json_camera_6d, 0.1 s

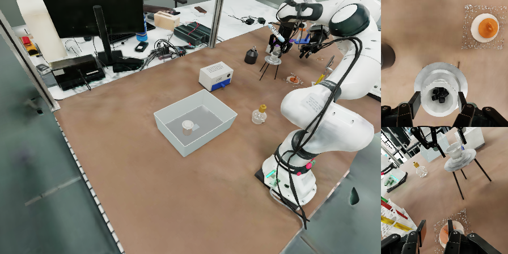R 735 -458 1312, -65 75 -9, -44 -28 85, 37. L 524 -449 1251, -6 65 76, 60 63 -49, 62. Camera 788, 7 -65 -76
{"right": {"position": [0.735, -0.458, 1.312], "rotation": [-0.620, -0.594, -0.513, -0.439, -0.279, 0.854], "gripper": 0.037}, "left": {"position": [0.524, -0.449, 1.251], "rotation": [0.800, -0.420, 0.428, 0.596, 0.632, -0.494], "gripper": 0.062}}

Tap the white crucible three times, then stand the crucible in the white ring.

{"right": {"position": [0.735, -0.458, 1.312], "rotation": [-0.619, -0.594, -0.514, -0.440, -0.279, 0.853], "gripper": 0.037}, "left": {"position": [0.523, -0.447, 1.253], "rotation": [0.800, -0.420, 0.428, 0.596, 0.632, -0.495], "gripper": 0.076}}
